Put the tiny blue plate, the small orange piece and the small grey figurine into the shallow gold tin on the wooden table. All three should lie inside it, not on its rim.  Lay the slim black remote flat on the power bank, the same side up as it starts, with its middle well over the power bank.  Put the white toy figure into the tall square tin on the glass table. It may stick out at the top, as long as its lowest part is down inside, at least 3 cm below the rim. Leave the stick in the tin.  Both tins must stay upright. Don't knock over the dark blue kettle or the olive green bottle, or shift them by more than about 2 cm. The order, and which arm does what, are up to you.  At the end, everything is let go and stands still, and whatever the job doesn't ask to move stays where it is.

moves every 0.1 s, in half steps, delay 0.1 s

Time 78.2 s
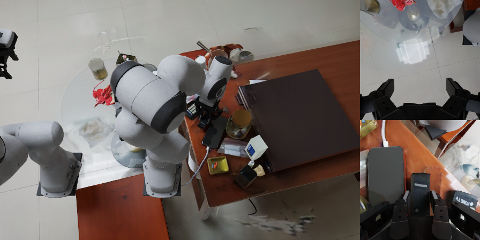C564 R529788388485595473413500550032e478651336 L329728416498600501499501400085e361663300

R523490445500506500490
R513496464
R510500472502504499490
R509504475500506500490
R514506466
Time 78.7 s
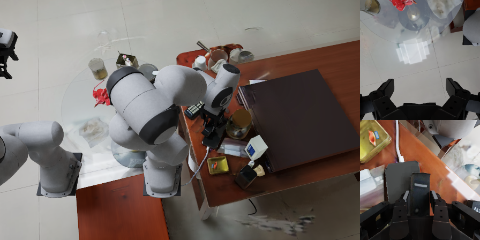C564 R533787377483595474416500555032e475651331 L329728416498600501499501400085e361663300

R510504477500502500490
R508504485502504499490
R504506486
R506508486
R503506492500502500490
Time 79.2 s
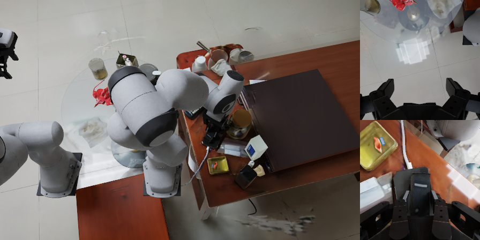C564 R535788372482595474418500557032e475651330 L329728416498600501499501400085e361663300

R503508496
R502512499
R501512502
R500508500
hold
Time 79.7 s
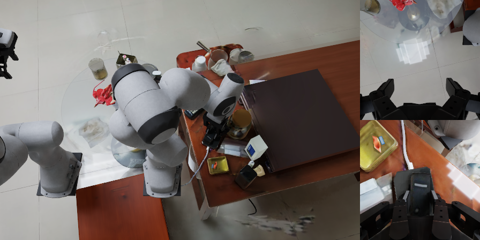C564 R535790371482595474419500558032e477651332 L329728416498600501499501400085e361663300

R500500500500500500514
R500500500500500500511
R500500500500500500511
R500500500500500500505
hold
